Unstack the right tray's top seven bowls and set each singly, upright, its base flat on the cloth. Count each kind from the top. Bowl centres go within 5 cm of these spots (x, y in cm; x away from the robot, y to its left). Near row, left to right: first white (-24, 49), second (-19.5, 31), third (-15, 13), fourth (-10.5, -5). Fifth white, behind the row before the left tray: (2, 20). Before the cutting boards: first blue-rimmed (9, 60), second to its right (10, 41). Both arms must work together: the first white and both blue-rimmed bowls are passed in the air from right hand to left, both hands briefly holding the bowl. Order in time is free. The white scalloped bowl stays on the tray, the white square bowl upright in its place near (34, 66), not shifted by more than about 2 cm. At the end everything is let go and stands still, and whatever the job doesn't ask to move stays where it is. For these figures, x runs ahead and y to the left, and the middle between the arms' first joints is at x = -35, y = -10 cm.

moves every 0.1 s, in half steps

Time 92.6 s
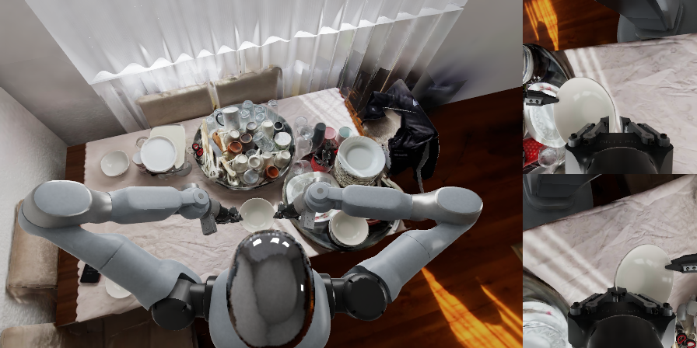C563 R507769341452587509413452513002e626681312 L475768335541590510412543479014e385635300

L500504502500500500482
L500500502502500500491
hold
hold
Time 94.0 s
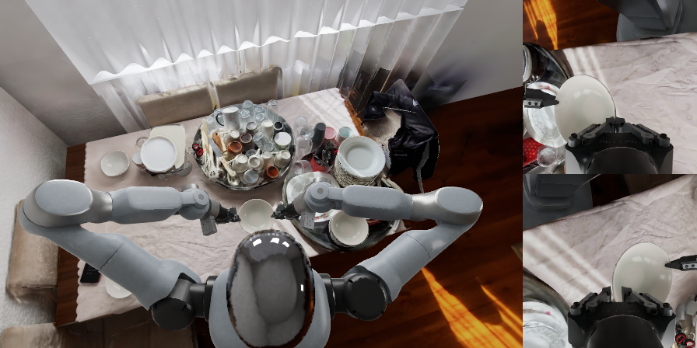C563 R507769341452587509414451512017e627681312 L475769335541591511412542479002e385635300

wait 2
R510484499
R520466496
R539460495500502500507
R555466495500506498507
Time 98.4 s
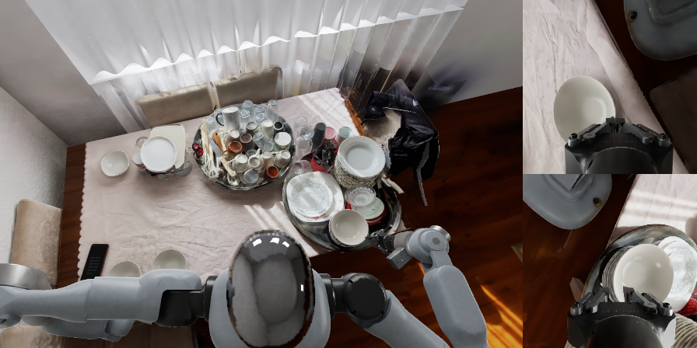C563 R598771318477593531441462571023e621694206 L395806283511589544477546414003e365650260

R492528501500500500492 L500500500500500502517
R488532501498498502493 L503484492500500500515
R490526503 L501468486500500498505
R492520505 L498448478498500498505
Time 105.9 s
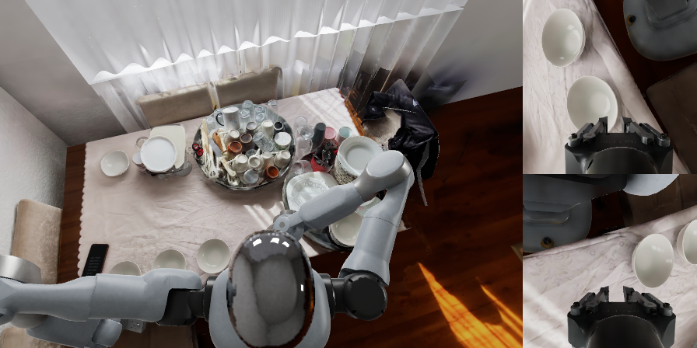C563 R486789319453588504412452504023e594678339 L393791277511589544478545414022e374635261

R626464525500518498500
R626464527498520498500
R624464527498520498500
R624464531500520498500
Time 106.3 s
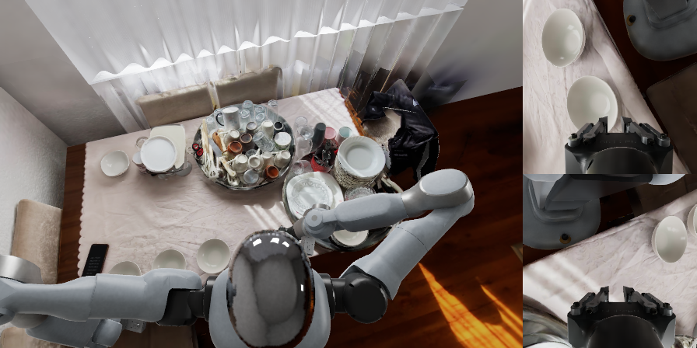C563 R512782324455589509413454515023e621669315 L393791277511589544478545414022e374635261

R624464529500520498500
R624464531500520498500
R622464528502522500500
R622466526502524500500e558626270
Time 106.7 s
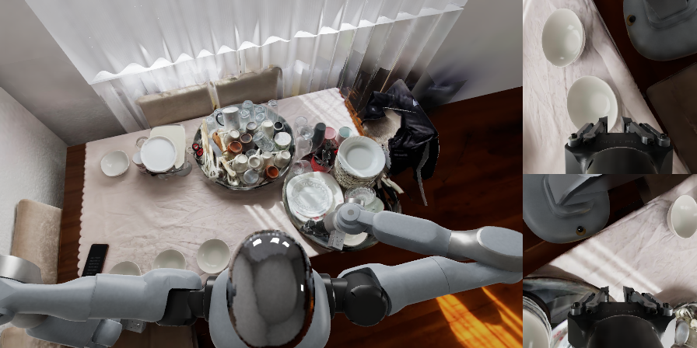C563 R539775329459590514414457527023e639677275 L393791277511589544478545414022e374635261

R621470516500530500500
R621472514502534500500
R617476498502540502500
R624482486500544498500
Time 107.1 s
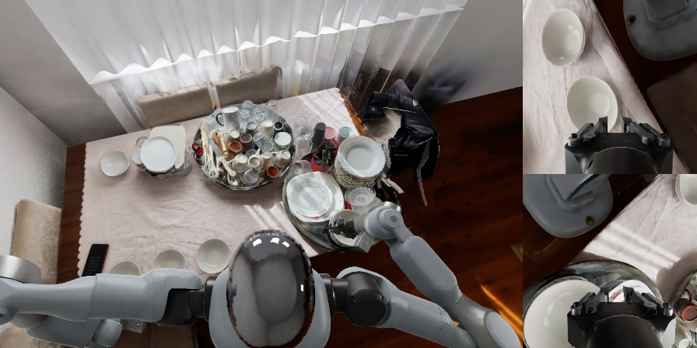C563 R565771328465591522422459547023e634710234 L393791277511589544478545414022e374635261

R623492466498548496500e425540361
R622498458498550496500e427504371
R612508453496538496500
R602514458496528496500
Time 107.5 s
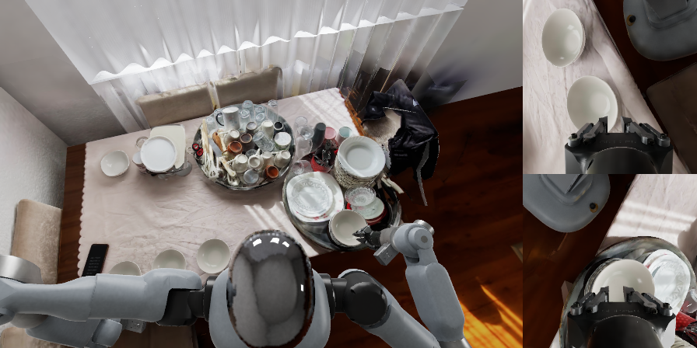C563 R588771320475592530438461568023e620714211 L393791277511589544478545414022e374635261

R575516472498516498500e474468452
R550516482e494450471
R525512486
R510504495
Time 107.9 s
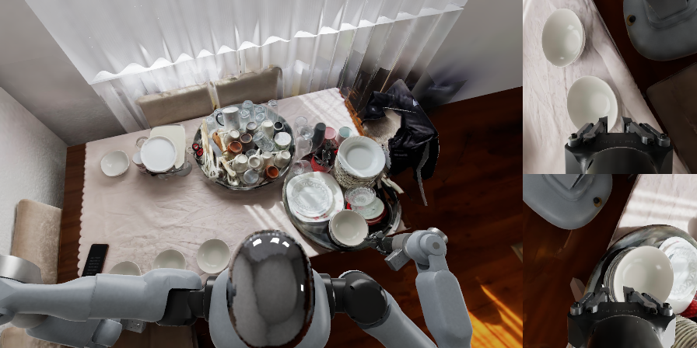C563 R597773317477592530441462571023e617709205 L393791277511589544478545414022e374635261

hold
hold
R498514502498498500492
R497528508498498500492
R495532508500500500493e517474509
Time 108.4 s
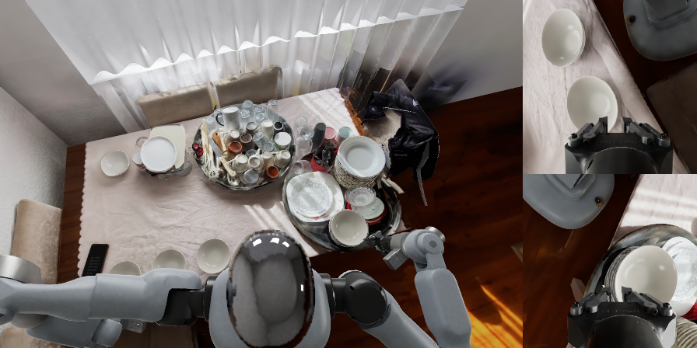C563 R597776318477593530441462571017e618709206 L393791277511589544478545414022e374635261

R493526507e517470507
R494524499
R494522501
R496512502498500502485
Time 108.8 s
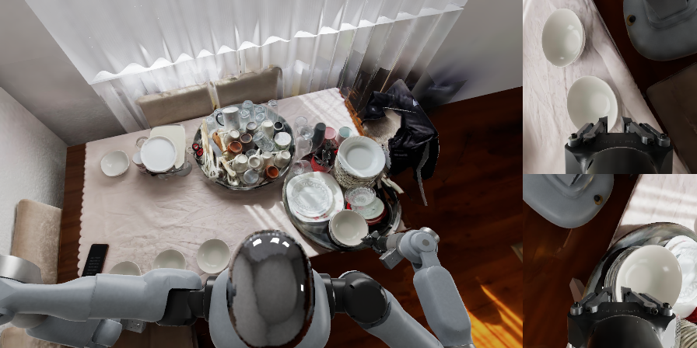C563 R596781319477593530441462571012e620706207 L393791277511589544478545414022e374635261

R498504500500500502485
R500500500500500500493
Re504494500
hold
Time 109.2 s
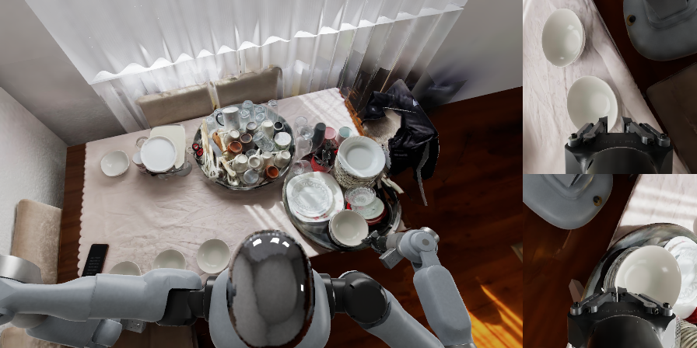C563 R596781319477592530441462571003e620705207 L393791277511589544478545414022e374635261

hold
hold
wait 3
R500490500508500505498
R500476502515500511498
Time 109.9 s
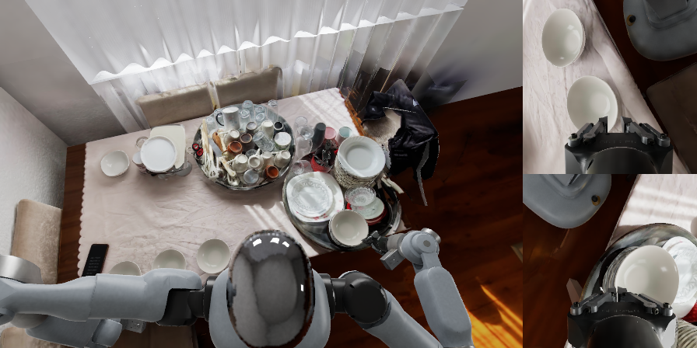C563 R596780319475591533441459569003e619705206 L393791277511589544478545414022e374635261

R500446500513502511498
R500422502509502509499e484470475
R485428511508494503499e506462497
R473450512504490500499
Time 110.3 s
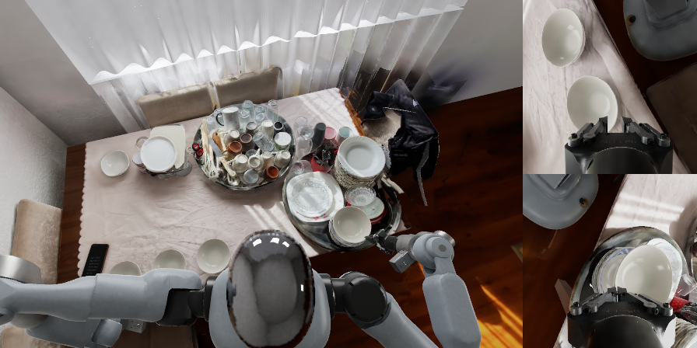C563 R594767320470588537443452567002e617701203 L393791277511589544478545414022e374635261

R434474523502478500499
R407492532502468500499
R376504538502460502499
R366510541502456502499
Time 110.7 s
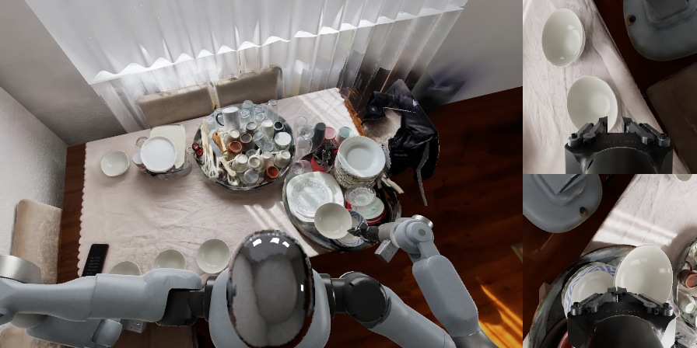C563 R575767327463588530429452552002e629698219 L393791277511589544478545414022e374635261

R361518528500456502499
R364526519500458502499
R363536504500462502499
R366542493498466500499
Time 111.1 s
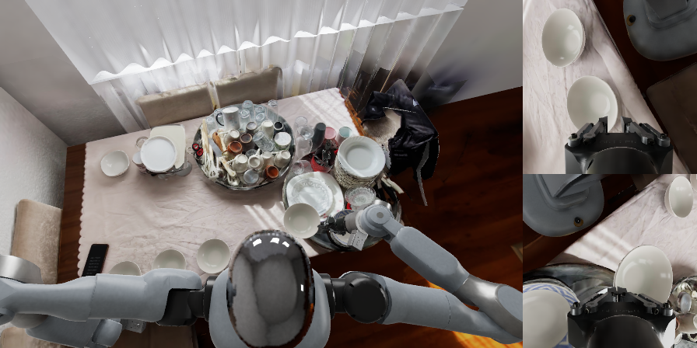C563 R548773332456587520419451531002e641689254 L393791277511589544478545414022e374635261

R369550477498468500499
R374556469498470500499
R379560462496472500499
R381560464498474500499
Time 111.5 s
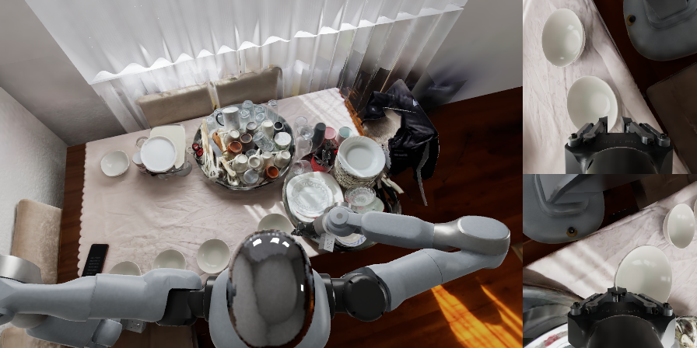C563 R522784327453588511414452516002e635683294 L393791277511589544478545414022e374635261

R392562467498478500499
R402560472500480502499
R437560485500486502499
R465558491500492502499e438506571
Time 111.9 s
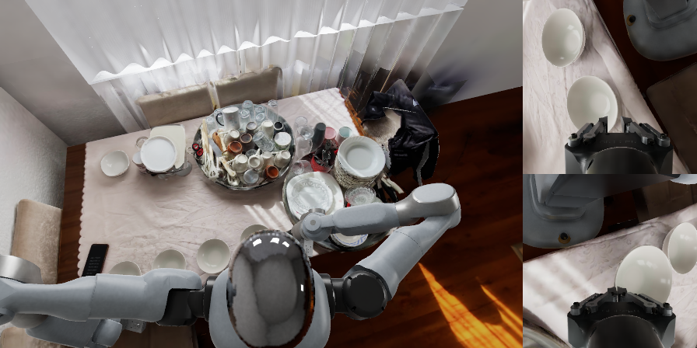C563 R506797323451587505413451506002e621689319 L393791277511589544478545414022e374635261

R486550499e451488554
R500540498
R502528504
R500520502e476490522
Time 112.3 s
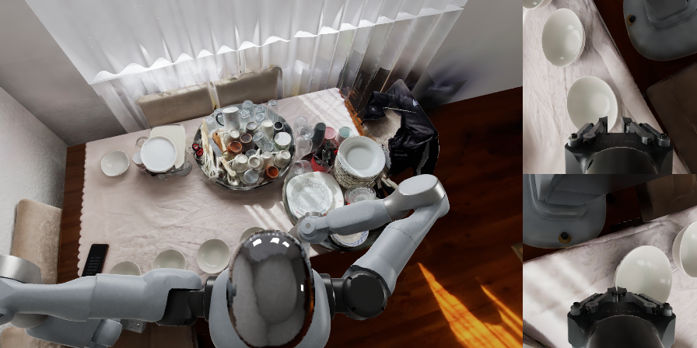C563 R505805323452587505413451505002e615689326 L393791277511589544478545414022e374635261

R498510500e480486518
hold
hold
hold
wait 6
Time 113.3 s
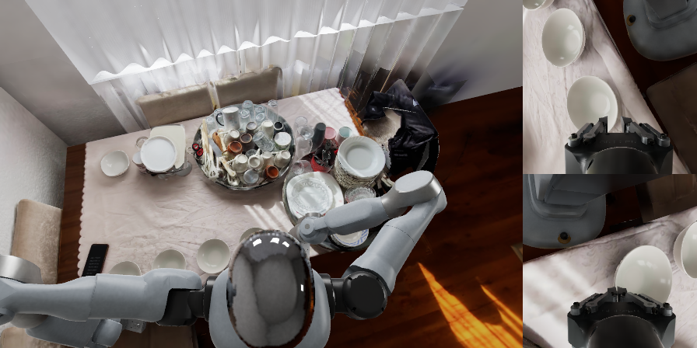C563 R505805323451587505413451505002e613687328 L393791277511589544478545414022e374635261

R500498500500500500517
R500500500500500500517
R500500500498500500513
hold
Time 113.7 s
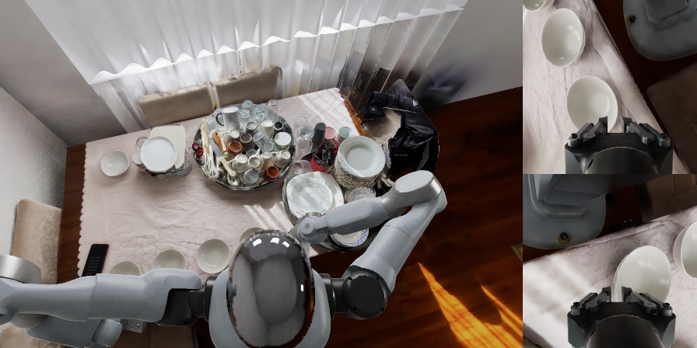C563 R505805323451587504413451505017e613687328 L393791277511589544478545414022e374635261

hold
hold
hold
R508484497
R518470498
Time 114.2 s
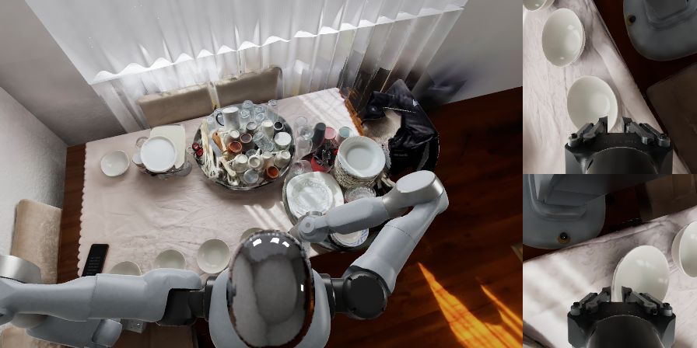C563 R505803323451587504413451505017e614685326 L393791277511589544478545414022e374635261

R536450499500502498506
R550440500500504498506e551442440
R573434510500512498505e572440404
R593438520500520498500
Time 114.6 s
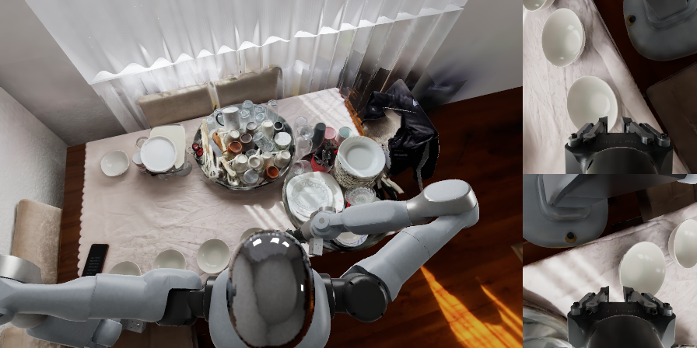C563 R518791324453588507413452510023e626676310 L393791277511589544478545414022e374635261

R604440527500524498500
R610442527500526498500
R612444528500528496500
R610446523500530498500
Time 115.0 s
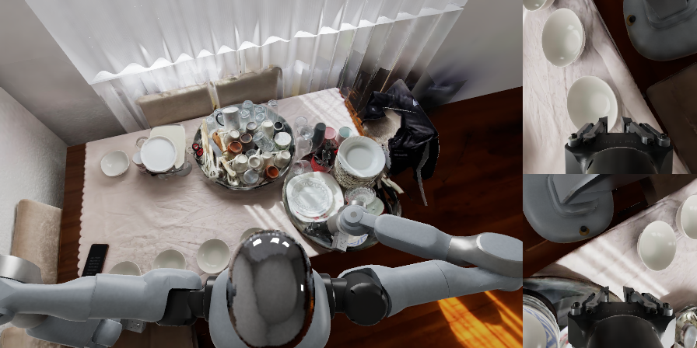C563 R542781329459590513414457525023e640681272 L393791277511589544478545414022e374635261

R611452515500534500500
R612458507500540500500
R613468495502544498500
R618480482500544496500
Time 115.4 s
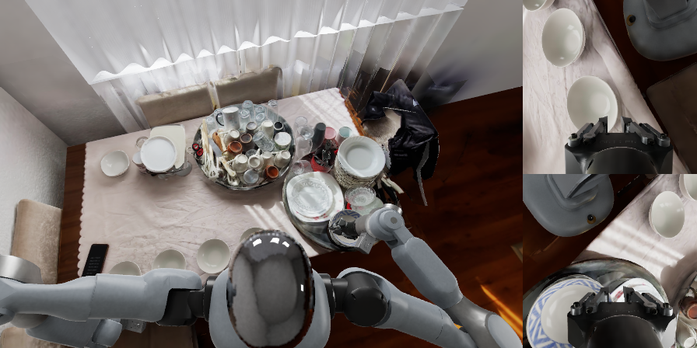C563 R567773328466591523423459548023e633708232 L393791277511589544478545414022e374635261

R618494462498546498500
R620500456496548496500e424504373
R608508455496538496500e442472403
R600516460496526496500
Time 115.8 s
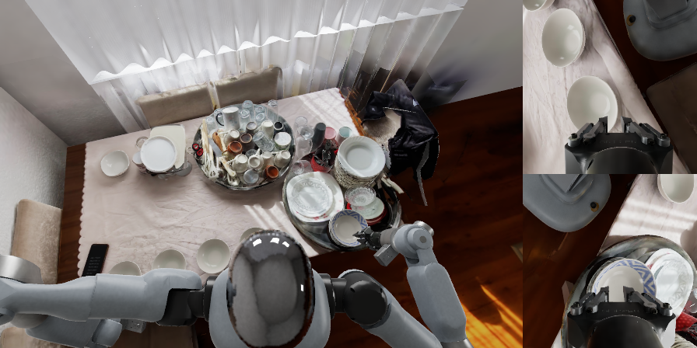C563 R590773320475592530438461568023e620711210 L393791277511589544478545414022e374635261

R573518470496514498500
R548516482498506500500e490462475
R523510492e501462486
R513508489
